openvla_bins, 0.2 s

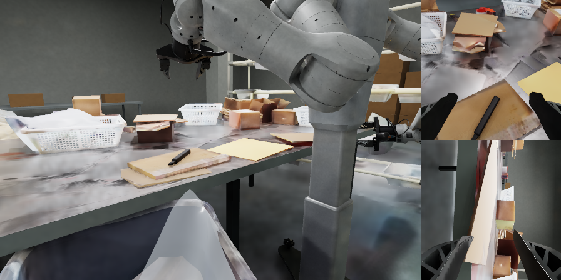R 646 -24 1091, -78 1 63, -13 -98 -13, 51. L -83 -192 711, -18 39 90, 97 -9 23, 82. Camera 266, -2 -98 -21

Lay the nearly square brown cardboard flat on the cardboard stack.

127 135 130 128 126 131 156 128 128 128 128 128 128 255
